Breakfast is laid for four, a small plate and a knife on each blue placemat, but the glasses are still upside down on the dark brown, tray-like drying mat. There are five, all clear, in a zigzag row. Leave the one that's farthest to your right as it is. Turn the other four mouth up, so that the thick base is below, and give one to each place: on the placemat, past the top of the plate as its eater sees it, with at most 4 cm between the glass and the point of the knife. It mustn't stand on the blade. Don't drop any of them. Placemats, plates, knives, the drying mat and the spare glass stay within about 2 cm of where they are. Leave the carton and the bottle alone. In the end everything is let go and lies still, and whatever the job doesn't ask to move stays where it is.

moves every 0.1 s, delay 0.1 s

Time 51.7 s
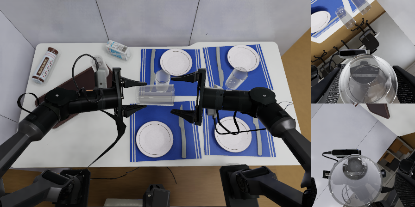C569 R512637308405524522498564423093 L495638309590535525502437578059

R483504505
R486504505
R492502506500501498460
R495501506501501499460
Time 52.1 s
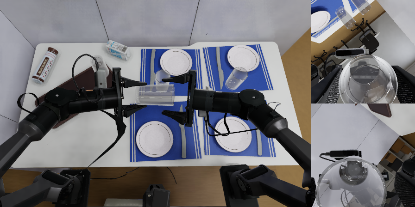C569 R507638308406524523497563422086 L495638309590535525502437578059

R498501506501501499460
R498503504501500498460
R498503504501500498460
R498503504501500499460
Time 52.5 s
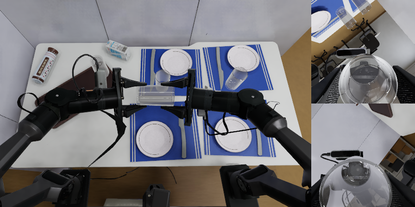C569 R506638309406524524497563423063 L495638308590535525503437578059

R498503504 L500500501500500500536
R498503504 L500500501500500500536
R498503504 L500501500500500500530
R499500503 L499505499499500501511
